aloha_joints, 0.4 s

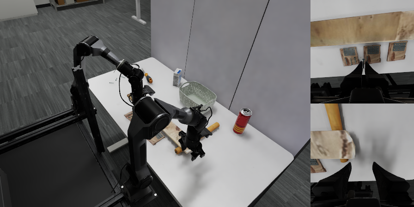R joints 0 92 -48 -1 50 0, 259 -307 72, -1 1 -100, -1 -100 -1, 56. L joints -51 104 -66 2 54 -45, 213 43 82, 0 -1 -100, -6 -100 1, 5. Camera -171 -643 840, 43 61 -67, 82 -58 1
[-0.898, 1.818, -1.157, 0.030, 0.949, -0.793, 0.05, -0.006, 1.605, -0.834, -0.011, 0.871, 0.003, 0.56]

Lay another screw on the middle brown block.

[-1.014, 1.937, -1.197, 0.034, 0.882, -0.962, 0.00, -0.006, 1.605, -0.834, -0.011, 0.871, 0.003, 0.56]
